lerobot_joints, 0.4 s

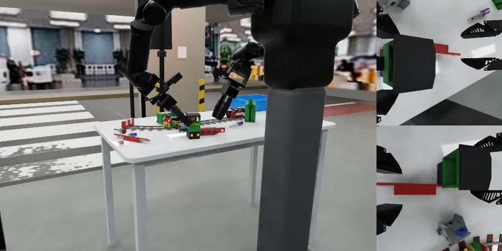R joints 110 -161 -81 -102 -81 50 -17, 327 115 86, 11 45 -89, 97 -25 -1, 46. L joints 94 127 30 -69 46 -44 -41, 329 257 74, -18 -69 -70, -97 26 0, 73. Camera -729 828 344, 86 -46 -23, -47 -88 0
{"right_j1.pos": 110.3, "right_j2.pos": -161.1, "right_j3.pos": -80.6, "right_j4.pos": -102.2, "right_j5.pos": -81.5, "right_j6.pos": 49.9, "right_j7.pos": -17.1, "right_grip.pos": 47, "left_j1.pos": 94.4, "left_j2.pos": 127.1, "left_j3.pos": 29.7, "left_j4.pos": -69.1, "left_j5.pos": 46.1, "left_j6.pos": -44.4, "left_j7.pos": -40.9, "left_grip.pos": 74}

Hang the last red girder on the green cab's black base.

{"right_j1.pos": 110.3, "right_j2.pos": -161.1, "right_j3.pos": -80.6, "right_j4.pos": -102.2, "right_j5.pos": -81.5, "right_j6.pos": 49.9, "right_j7.pos": -17.1, "right_grip.pos": 47, "left_j1.pos": 89.3, "left_j2.pos": 122.5, "left_j3.pos": 29.1, "left_j4.pos": -68.3, "left_j5.pos": 48.3, "left_j6.pos": -46.6, "left_j7.pos": -49.2, "left_grip.pos": 74}
